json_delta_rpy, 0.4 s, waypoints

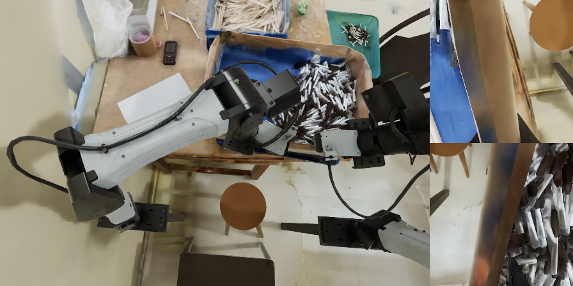R 195 -212 209, 20 17 -97, 96 16 22, 11. L 206 14 209, 15 -12 -98, -96 24 -17, 14. Camera 8 58 729, 33 6 -94, 7 -100 -3

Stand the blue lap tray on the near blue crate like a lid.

{"right": {"position": {"x": 35.0, "y": -1.6, "z": 20.2}, "rotation": {"roll": 3.8, "pitch": -7.1, "yaw": -1.4}, "grip": 0.00}, "left": {"position": {"x": 35.2, "y": -20.0, "z": 23.5}, "rotation": {"roll": -4.1, "pitch": -6.0, "yaw": 0.1}, "grip": 0.00}}
